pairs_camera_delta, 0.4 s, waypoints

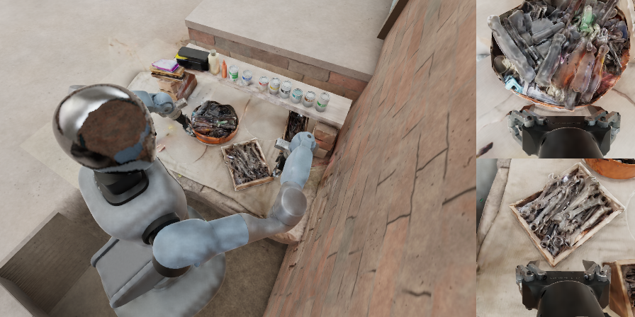R 177 53 1340, -28 38 88, 34 -82 46, 87. L -256 -163 1558, 38 37 85, 35 79 -50, 104. Camera 1273, 0 -51 -86

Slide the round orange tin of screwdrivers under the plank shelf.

R: position x=+0 y=+0 z=+0 rotation rx=-0.1 ry=+0.0 rz=+0.0 grip=-1 | L: position x=+53 y=-30 z=+12 rotation rx=+1.5 ry=+3.4 rz=+1.9
